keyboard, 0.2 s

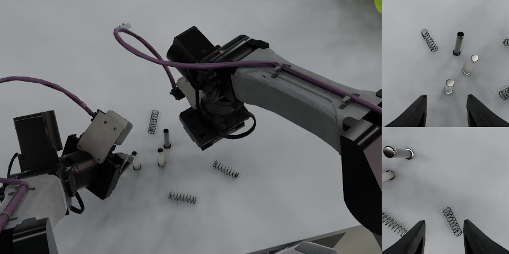R 32 725 432, -9 99 14, 83 -1 56, 35. L -126 722 390, 45 66 60, 81 -1 -59, 36. Camera 815, 0 85 53, 100 0 0

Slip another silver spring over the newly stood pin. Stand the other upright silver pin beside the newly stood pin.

R> d2 f5 s1 k2 e1 l1
